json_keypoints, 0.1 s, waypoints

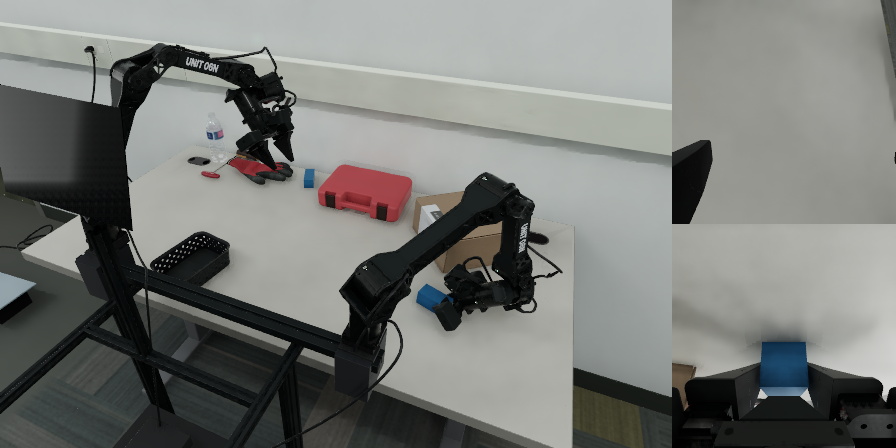R 329 -402 22, 20 70 -68, -96 28 1, 40. L 349 56 316, -16 -62 -77, -98 1 20, 79. Camera -496 -500 844, 73 35 -59, 43 -90 0
{"right": {"points": [305.1, -486.3, 104.2, 357.9, -410.4, 22.1, 300.6, -393.6, 22.4]}, "left": {"points": [368.4, 131.0, 407.7, 300.9, 56.5, 325.7, 397.6, 55.9, 306.1]}}

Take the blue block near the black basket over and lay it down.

{"right": {"points": [305.4, -485.6, 104.7, 350.8, -408.1, 22.2, 308.5, -395.8, 22.3]}, "left": {"points": [368.3, 130.8, 408.2, 300.2, 57.0, 325.7, 398.1, 56.1, 306.1]}}
